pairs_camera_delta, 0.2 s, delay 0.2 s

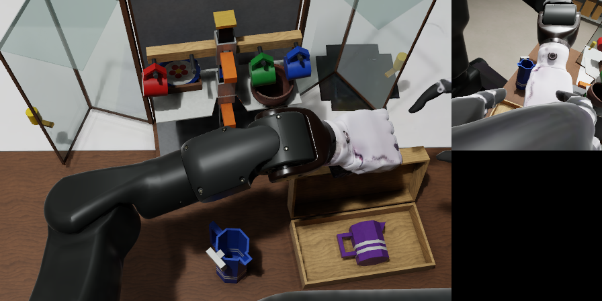R 239 -18 638, -85 48 23, -43 -87 24, 56, tips -25 82 166, -28 157 171, -36 102 114, -47 103 106, -63 105 95. L 191 26 786, 0 38 93, 99 -11 4, 7, tips 15 112 152, 13 149 150, 27 113 100, 43 111 100, 65 111 101. Camera 858, 0 -46 -89

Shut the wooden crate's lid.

R: position x=+2 y=-1 z=-1 rotation rx=+0.1 ry=+0.0 rz=+0.2 grip=+5 thumb thumb_x=+0 thumb_y=+1 thumb_z=+0 index index_x=+0 index_y=+0 index_z=+0 | L: position x=+6 y=-47 z=+24 rotation rx=+3.9 ry=-1.1 rz=-1.0 grip=-7 thumb thumb_x=+0 thumb_y=+2 thumb_z=-1 index index_x=+0 index_y=-3 index_z=-1 middle middle_x=+0 middle_y=+0 middle_z=+0
